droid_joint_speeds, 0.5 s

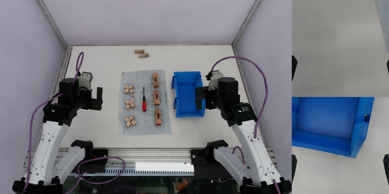R joints 12 46 52 -49 -1 0, 222 -259 201, 72 16 -67, 22 -98 -1, 87. L joints -9 45 52 -49 1 2, 222 264 199, 73 -14 -67, -19 -98 0, 87. Camera -173 1 948, 48 2 -88, 1 -100 -2

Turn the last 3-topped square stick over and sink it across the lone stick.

[0.00, 0.00, 0.00, 0.00, 0.00, 0.00, 0.00, 0.02, -0.01, 0.00, -0.01, 0.00, 0.01, 0.00]
